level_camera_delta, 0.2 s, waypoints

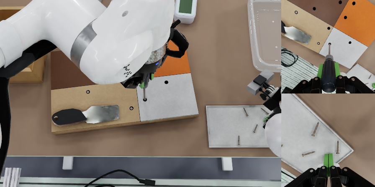R 364 840 210, -1 100 1, 70 0 71, 3. L -8 648 271, -1 100 0, 75 0 66, 27. Camera 856, -3 94 34, 100 3 0

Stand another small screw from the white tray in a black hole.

R495497500500495500497 L498505500499586500473
